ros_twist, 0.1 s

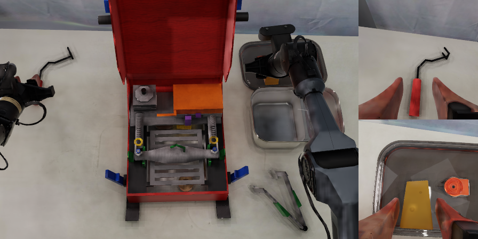R 609 -216 42, 43 5 -90, 11 -99 0, 51. L 533 389 82, 84 0 -54, 7 -99 10, 40. Camera -5 5 985, 44 1 -90, 3 -100 0

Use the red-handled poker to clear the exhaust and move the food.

right_twist: {linear: {x: -0.026, y: -0.005, z: 0.085}, angular: {x: 0.00, y: 0.00, z: 0.00}}
right_gripper: {position: 0.052}
left_twist: {linear: {x: 0.000, y: 0.000, z: 0.000}, angular: {x: 0.02, y: 0.02, z: -0.04}}
left_gripper: {position: 0.040}
